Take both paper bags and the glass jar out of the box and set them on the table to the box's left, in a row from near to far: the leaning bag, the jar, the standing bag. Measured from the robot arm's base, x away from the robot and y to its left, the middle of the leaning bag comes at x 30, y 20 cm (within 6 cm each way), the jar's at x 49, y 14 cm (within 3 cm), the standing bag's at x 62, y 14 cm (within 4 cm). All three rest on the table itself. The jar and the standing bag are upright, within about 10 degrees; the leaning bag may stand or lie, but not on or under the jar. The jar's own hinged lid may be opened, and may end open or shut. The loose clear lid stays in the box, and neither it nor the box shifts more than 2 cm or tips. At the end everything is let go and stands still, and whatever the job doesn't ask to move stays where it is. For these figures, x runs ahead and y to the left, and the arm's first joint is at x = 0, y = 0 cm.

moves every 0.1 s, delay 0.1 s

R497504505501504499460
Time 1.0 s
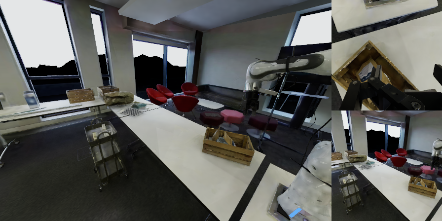C522 R640579419494595470409482463087e679505327

R495509511502507499460
R490516521503514497460
R486523529504519496469
R483527534505523496477
R481529537505525496487
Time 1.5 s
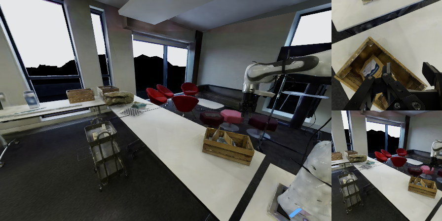C522 R638584425493596474404486474053e678505329

R481529537505526496500
R481529538505526496500
R481529538505526496500
R481529538505526496500
R481528538505527496500
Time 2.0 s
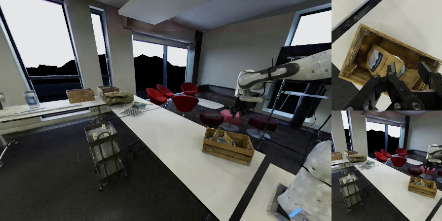C522 R631596439494599484400495506044e671504339

R481527539505527497500
R481526540505527497500
R481526541505527497500
R481525540505526496500
R482523538504523496500
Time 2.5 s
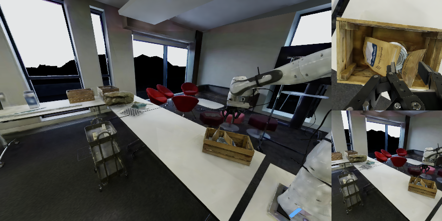C522 R625606450495600492406498534044e666505347

R486518533503519497500
R490514529503516497500
R493511526503514497500
R494509523503512497500
R495507520503510497500
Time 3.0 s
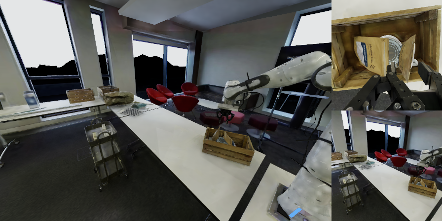C522 R620613460497600496416499554044e661506356

R496506518503508497500
R497504515503506497500
R498503514503506498500
R497503514502506498500
R497503514502506498500
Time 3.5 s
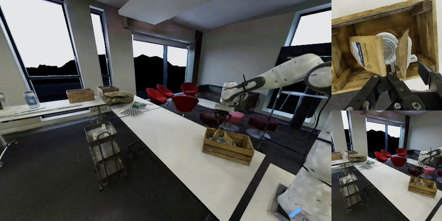C522 R619616463498600498420500560044e659508359

R497503513502505498500
R498502512502504498500
R499501509502502498500
R499499508502502498500
R500499507
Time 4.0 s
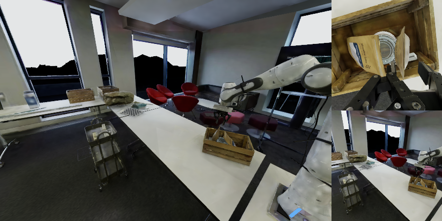C522 R618617465499600498422500563044e658508360

R500498507
R499499506
R499500504
R500500502
hold
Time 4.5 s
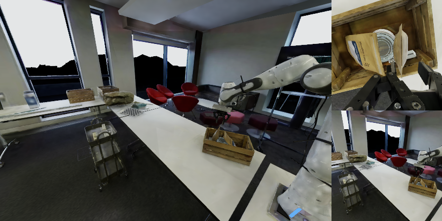C522 R618616466500600500423500564044e657508361

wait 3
R500509498
R500517497
R499529496500499500500
R499535495
R499531494
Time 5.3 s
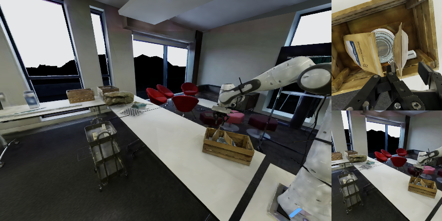C522 R618622467500600500423500564044e656509363

R500528494
R500522495
R500519495
R500516495
R499513495
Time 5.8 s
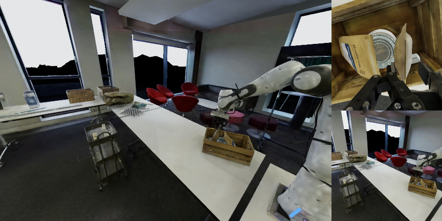C522 R618630467501600500423501564044e654511366

R499512495
R499511494
R499511494
R499511494
R499509494
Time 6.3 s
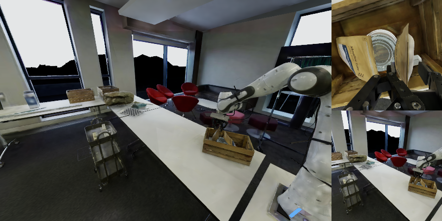C522 R618634467502600500423501564044e653512368

R499506495499499502460
R499504495499499502460
R499502495499499502460
R499501495500499502468
R499501495500499502477
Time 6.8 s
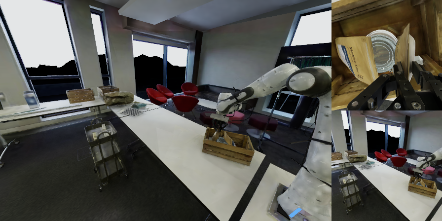C522 R618636466502600500423501564019e653512369

R499501494499499502485
R500501494499500502487
R500501494499500501488
R501501494499500501488
R501501494
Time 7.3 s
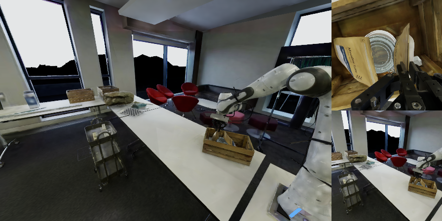C522 R617636467500600501423500563011e653512369

R501501495
R501501495
R502501496
R502501497
R501501498
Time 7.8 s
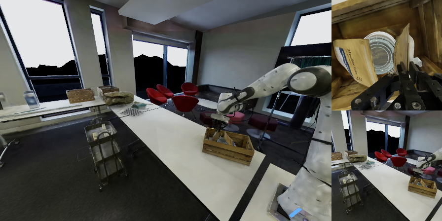C522 R617636466499600500423499563011e653512368

R501501499
hold
R499490500
R497480501
R495467502
R494455504
R493442507
R493434510
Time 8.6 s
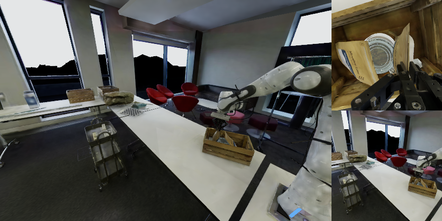C522 R616629464499600498422501563011e655510365

R489429509
R485427508
R476424504503501498490
R468423501503502498490
R462435498503502498490
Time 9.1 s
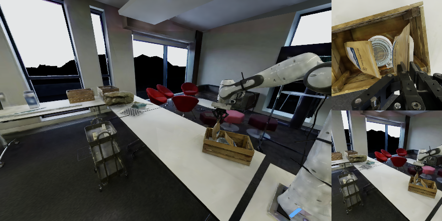C522 R612609462498600497421500562010e657508359

R459449497503503497490
R459462497503503497490
R470474502503503497490
R469481502503503497490
R467486501503503497490
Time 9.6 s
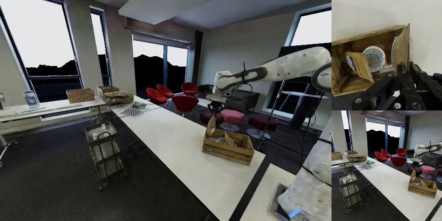C522 R596595456497600497421499561010e657507355

R460488499503503497490
R465489502503503497490
R462490502503503497490
R461490502503504497490
R456490501503504497490
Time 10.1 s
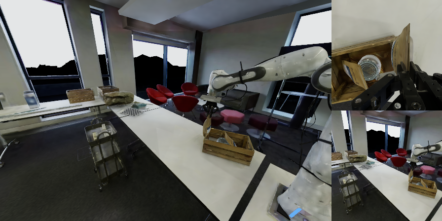C522 R585595450497600497421500561010e654507355

R463490504503503497490
R461491504503503497490
R459491503503503497490
R454491501503503497490
R462490504504503498490
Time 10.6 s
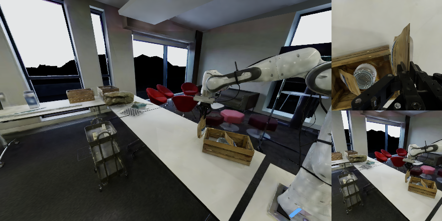C522 R570595444498600497421501561010e649509357

R460494503503504498490
R459498503503505498490
R454501501502505499490
R462499504502505499490
R466510506501507500490
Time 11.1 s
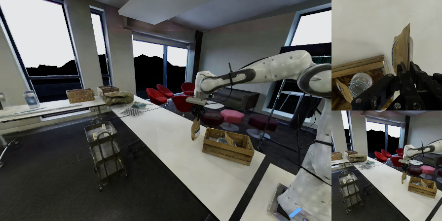C522 R557597439499600496421501562010e644511360

R471519508500509501490
R470529508498510502490
R472522510499509503490
R474527511499510505490
R476530511498511506490
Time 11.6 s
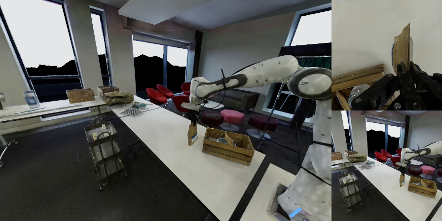C522 R553607437500600492425505566010e640514363

R478535511498512507490
R483528511499511505490
R485531512499511505490
R486533512498511505490
R485537511498512506490
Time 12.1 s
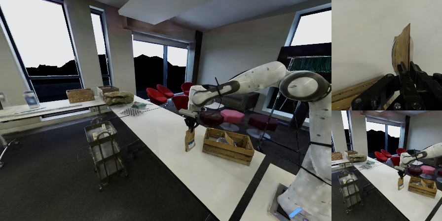C522 R549622436495599486432506573010e636517368

R486538512499510505490
R487536513500508504490
R488529513501507504490
R488519513501506504490
R488514513502505503490
